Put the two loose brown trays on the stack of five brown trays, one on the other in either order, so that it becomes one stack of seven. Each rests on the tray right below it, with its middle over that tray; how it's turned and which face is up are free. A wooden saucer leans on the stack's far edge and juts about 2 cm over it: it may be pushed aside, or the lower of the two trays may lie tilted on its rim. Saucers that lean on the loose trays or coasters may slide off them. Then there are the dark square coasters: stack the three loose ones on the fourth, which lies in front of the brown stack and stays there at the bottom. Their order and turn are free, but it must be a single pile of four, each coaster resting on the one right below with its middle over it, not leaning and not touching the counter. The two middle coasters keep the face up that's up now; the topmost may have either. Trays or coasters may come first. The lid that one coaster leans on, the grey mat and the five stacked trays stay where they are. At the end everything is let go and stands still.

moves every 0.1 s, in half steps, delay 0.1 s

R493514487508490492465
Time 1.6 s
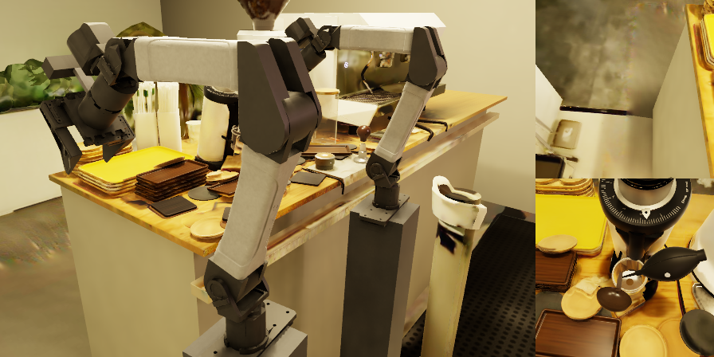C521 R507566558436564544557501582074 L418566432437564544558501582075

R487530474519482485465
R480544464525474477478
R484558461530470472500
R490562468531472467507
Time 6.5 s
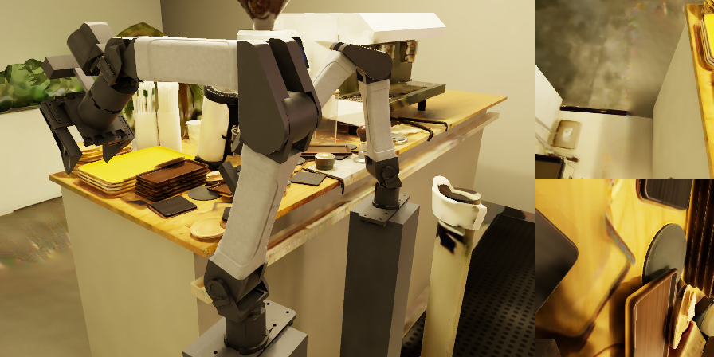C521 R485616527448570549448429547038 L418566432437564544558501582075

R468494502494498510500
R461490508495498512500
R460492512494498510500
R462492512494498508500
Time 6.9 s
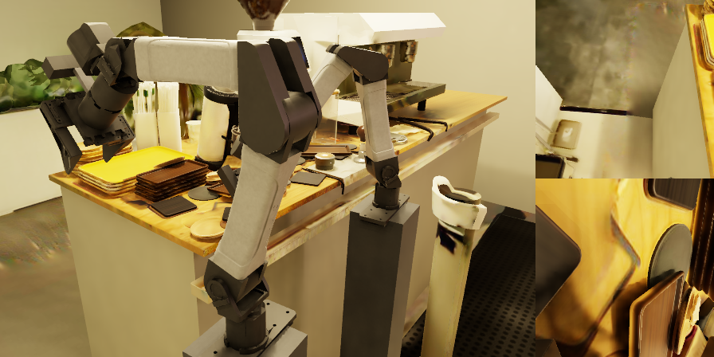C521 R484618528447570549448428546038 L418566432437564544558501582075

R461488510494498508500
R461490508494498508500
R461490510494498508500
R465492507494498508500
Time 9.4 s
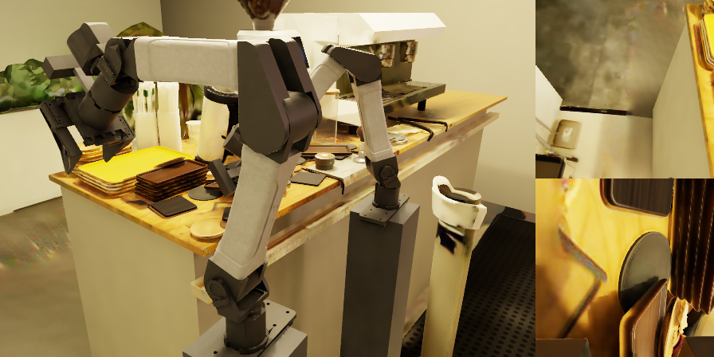C521 R478616532444567548452426547018 L418566432437564544558501582075

R512446499511500510490
R514432498516500512484
R516430498518500514486
R526436489517500508489
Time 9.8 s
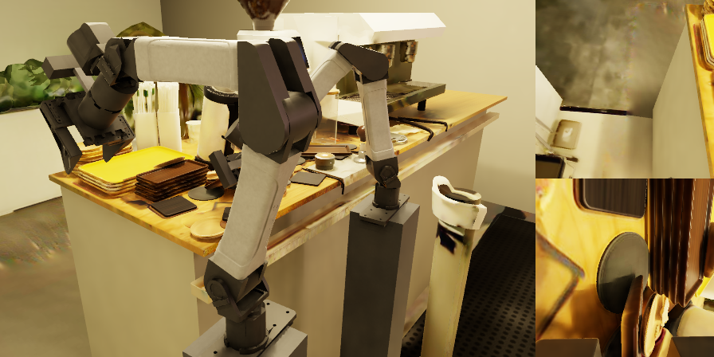C521 R477609532440562550456422545011 L418566432437564544558501582075

R535440485514500507491
R543436481512502505491
R548430479512506505491
R541444491510508506491
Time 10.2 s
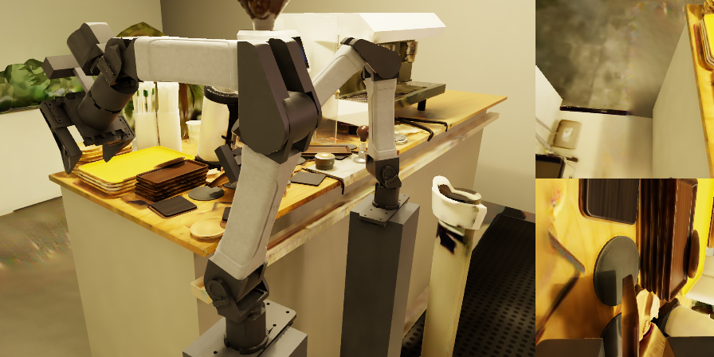C521 R480603527437560549456420541009 L418566432437564544558501582075

R532462502509510504491
R522474513509510504491
R518478514509510504491
R514476513510510506491
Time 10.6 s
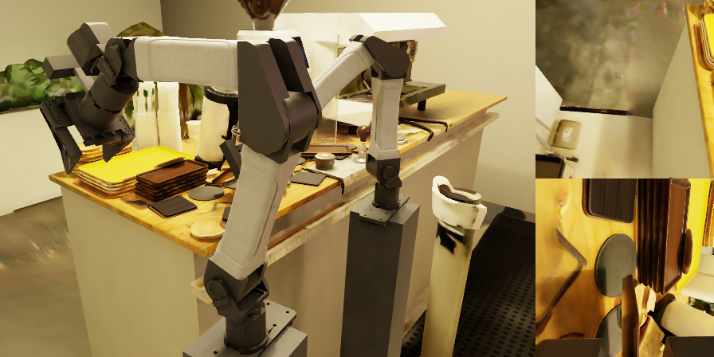C521 R483600525437560550455420540009 L418566432437564544558501582075

R513476511508508506491
R511478510508506506491
R508482506505504505491
R505490503
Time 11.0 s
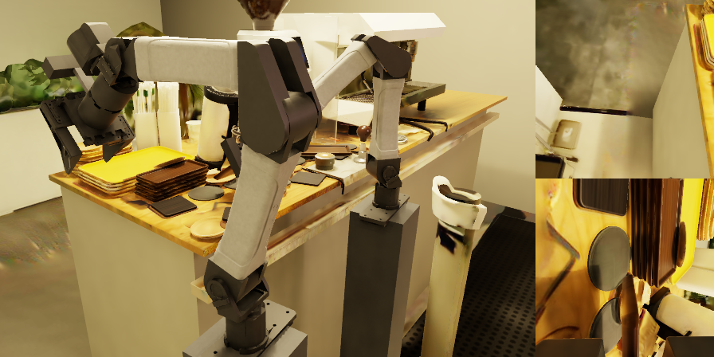C521 R484597527438557553458418540009 L418566432437564544558501582075

hold
hold
hold
hold
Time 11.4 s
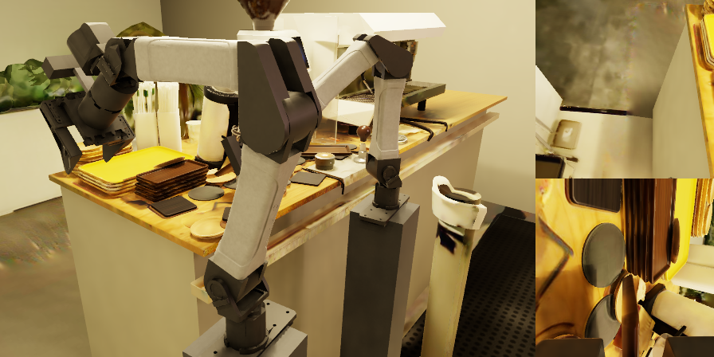C521 R485596527438556555459417539009 L418566432437564544558501582075

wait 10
R472490497
R443478496
R424468495501498502491
R408468495499496504491
R407474499
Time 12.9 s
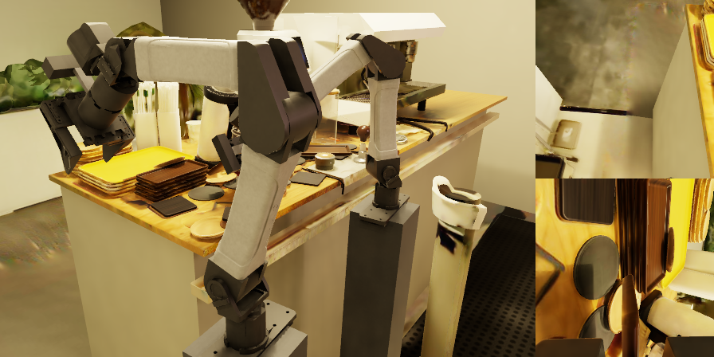C521 R478594525437556554460417539009 L418566432437564544558501582075

R403484502502496499491
R427492505
R427494506
R421494506503496497491
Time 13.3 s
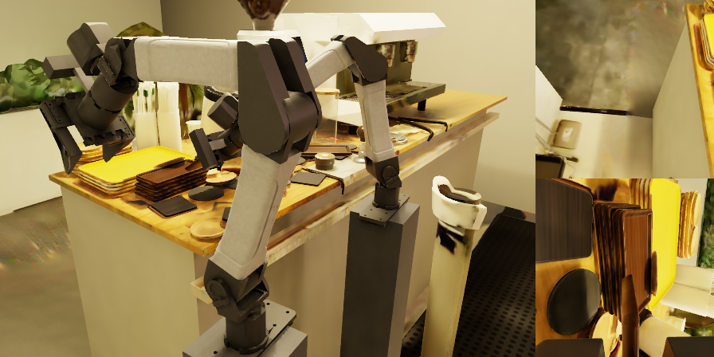C521 R465591524436555553461416538009 L418566432437564544558501582075

R403492507
R423494507
R426500509504496499491
R424506509503496497491
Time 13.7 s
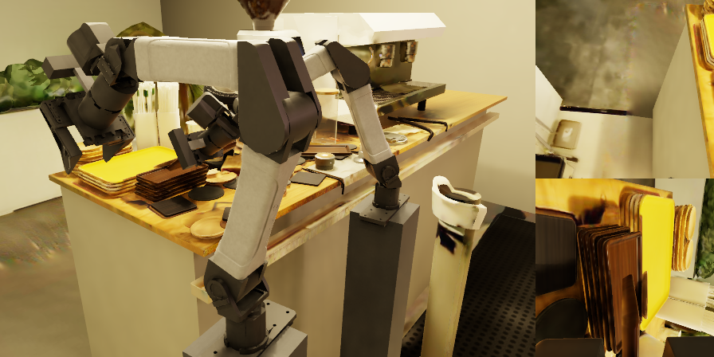C521 R453591524435554553461416538009 L418566432437564544558501582075

R408510511
R424510511
R439512520
R451514525503496497491
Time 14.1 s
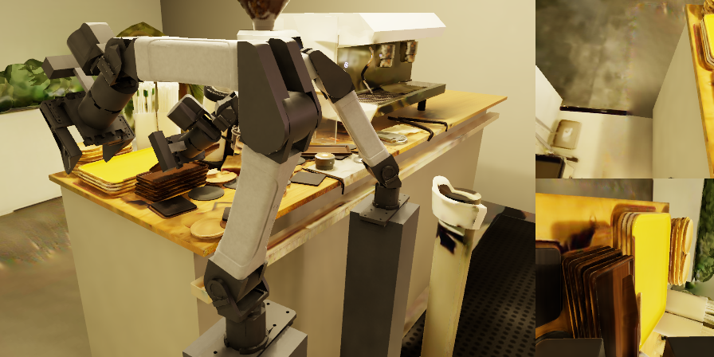C521 R441592523434554553461416537009 L418566432437564544558501582075

R447516528
R452518529
R457514524
R462506522
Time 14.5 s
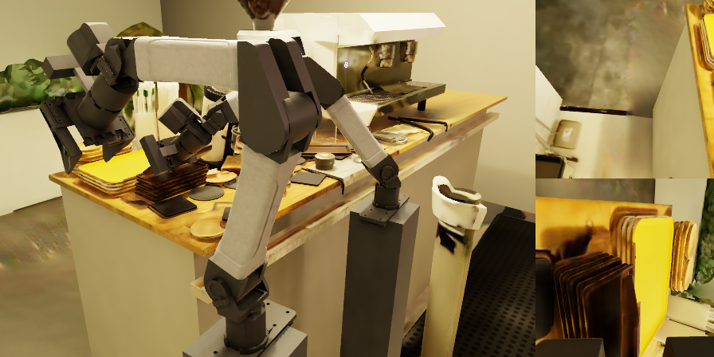C521 R436595526435554553459416536009 L418566432437564544558501582075

R466500521
R469500523
R471500524
R471502524
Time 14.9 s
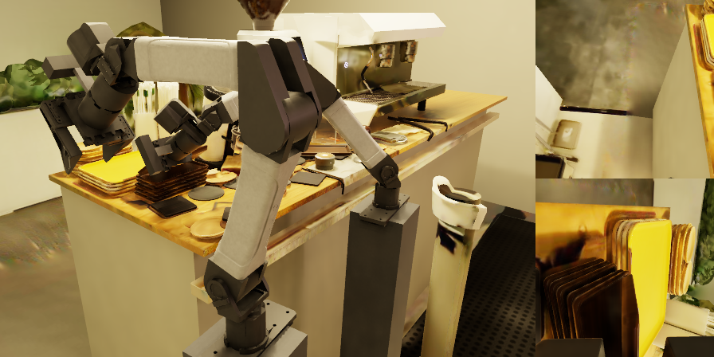C521 R432595527434554552460416536009 L418566432437564544558501582075

R473504524
R478504520
R484504517
R487504514
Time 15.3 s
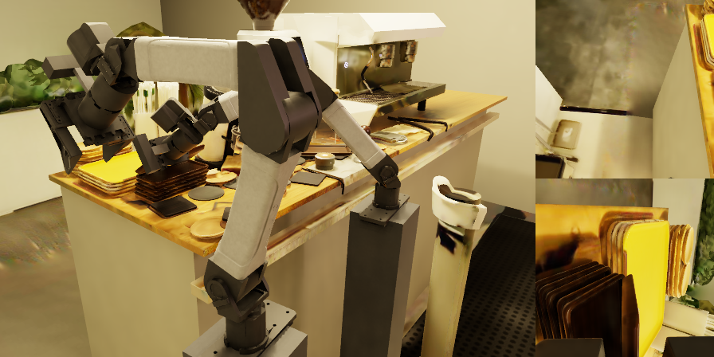C521 R430595529434554552460416536009 L418566432437564544558501582075

R487504514
R487504514
R487504514
R489504513
R494502508
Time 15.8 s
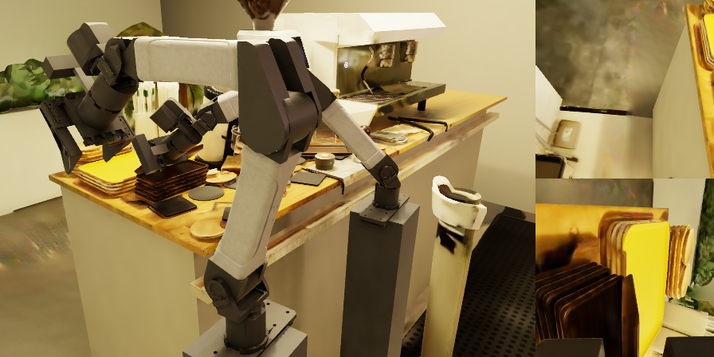C521 R429595530434554552460416535009 L418566432437564544558501582075

R497502503
hold
hold
hold
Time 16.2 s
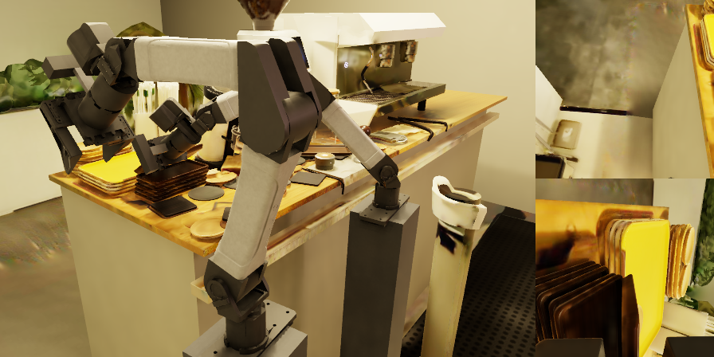C521 R429595531434554553459416535009 L418566432437564544558501582075

hold
R506518492500500500524
R513536486500500500524
R512536489500500500523
R515532494
R526512479492500492500
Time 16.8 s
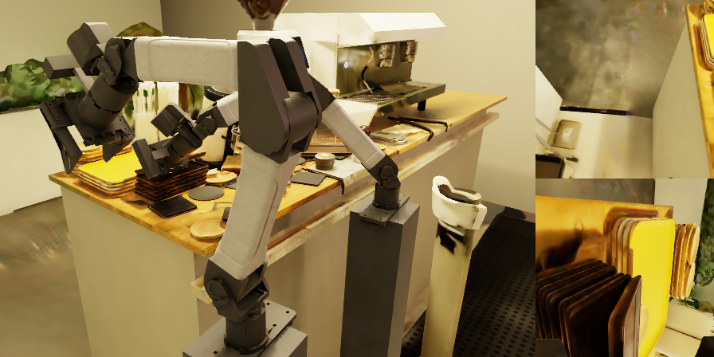C521 R430598531435554553459416535034 L418566432437564544558501582075

R539502465483500484500
R563498449483490482500
R580484436482480486500
R588470434482472494500
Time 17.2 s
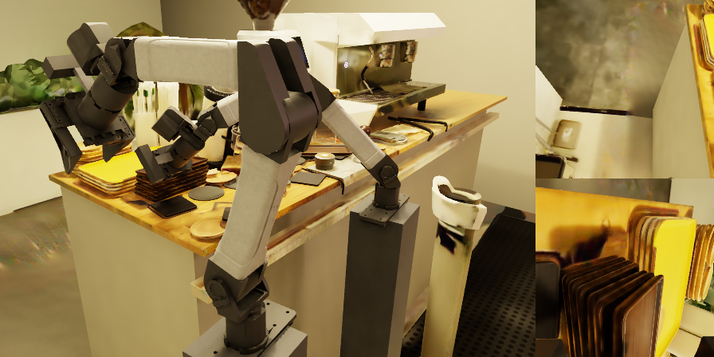C521 R434602528438562549451421537034 L418566432437564544558501582075

R586464434482468501500
R577470439483466505500
R571484440483464505500
R570494436484462502500
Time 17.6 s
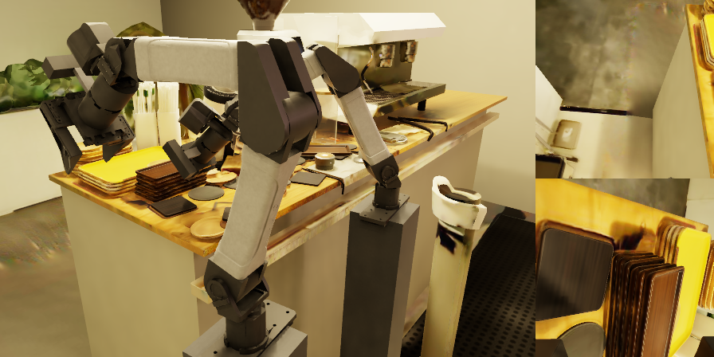C521 R449600520435568535442426535034 L418566432437564544558501582075

R572498436484462502500
R572496436484462502500
R572494436485462504500
R573494438483462505500
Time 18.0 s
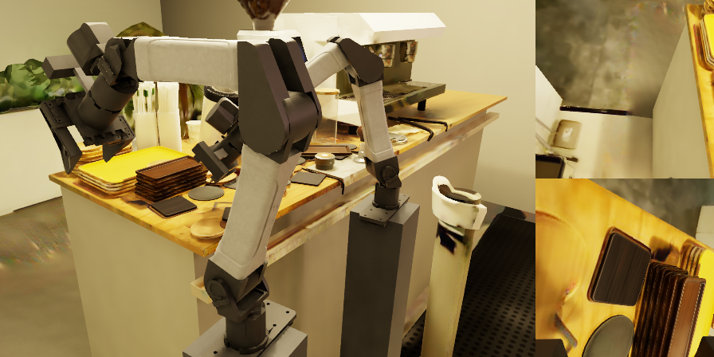C521 R461602512433571519435430529034 L418566432437564544558501582075

R575498437484462502500
R577502439484462502500
R579506438484462500500
R581508440484462500500
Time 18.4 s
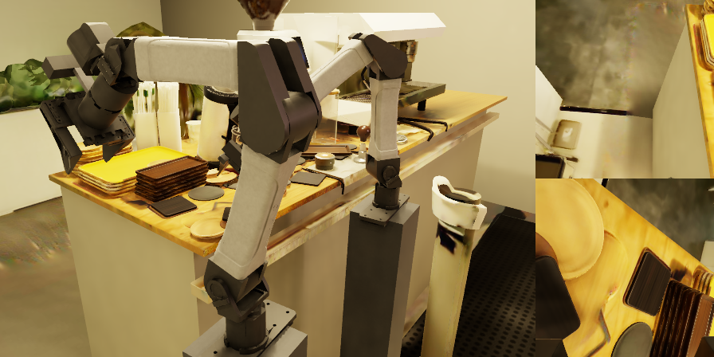C521 R472602505431572502430432522034 L418566432437564544558501582075

R583510439485462500500
R583510439485462500500
R580512442485464498500
R561510457487472499500
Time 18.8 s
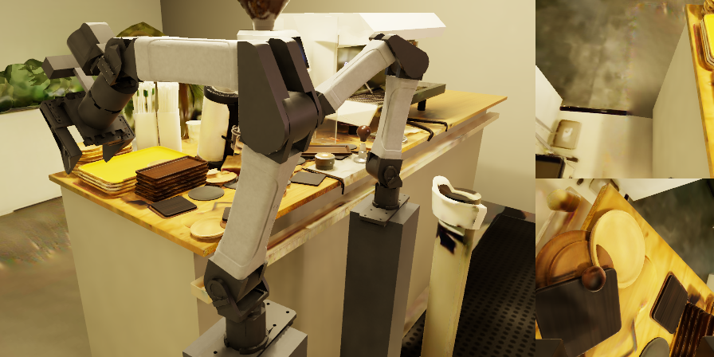C521 R484603497433573486426434513034 L418566432437564544558501582075

R555512465489476497500
R554516469493478496500
R554516469493480496500
R553516474495482495500
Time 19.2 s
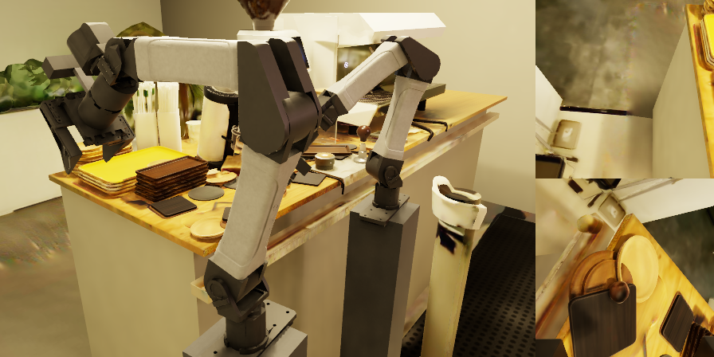C521 R490604492434571475425434508034 L418566432437564544558501582075

R548518479495486495500
R545520484496488493500
R544522487498490492500
R542520487498490492500
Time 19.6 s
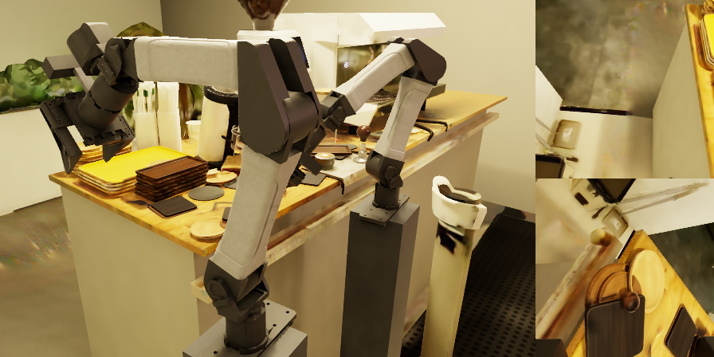C521 R494604489436570469425434504034 L418566432437564544558501582075

R542520487498490492500
R543520489498490492500
R537520492498492492500
R534520495498496492500
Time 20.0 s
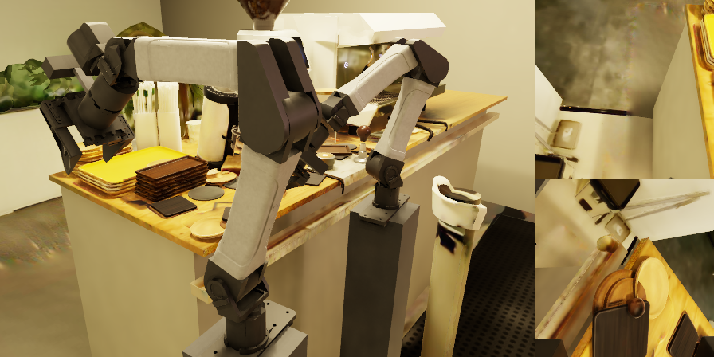C521 R496604488437570466425434502034 L418566432437564544558501582075

R531520498498496492500
R529520499500498492500
R529520499500498494500
R527520501500498494500
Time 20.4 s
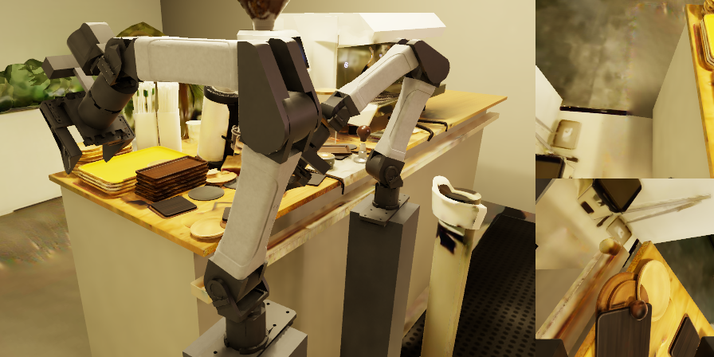C521 R496604487438570465425434501034 L418566432437564544558501582075

R523518502500500494500
R513510503
R506504498
hold
